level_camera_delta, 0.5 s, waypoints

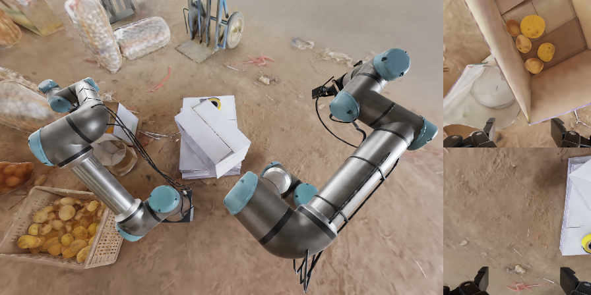R 419 583 533, 0 88 47, -100 -1 1, 87. L -804 936 645, 18 98 -7, 52 -4 85, 71. Camera 1299, -1 89 45, 100 2 0

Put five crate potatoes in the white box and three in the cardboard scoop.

R500500500500500500501 L458517299511530497501
